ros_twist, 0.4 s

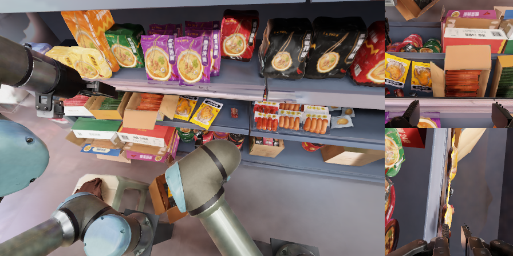R 470 102 573, 100 8 -2, 2 9 100, 18. L 372 374 978, 50 1 -86, 0 100 1, 87. Camera 85 11 1308, 51 17 -85, 17 -98 -9

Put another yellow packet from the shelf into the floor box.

right_twist: {linear: {x: 0.091, y: 0.012, z: -0.028}, angular: {x: 0.13, y: -0.02, z: -0.05}}
right_gripper: {position: 0.018}
left_twist: {linear: {x: 0.000, y: 0.000, z: 0.000}, angular: {x: 0.00, y: 0.00, z: 0.00}}
left_gripper: {position: 0.087}
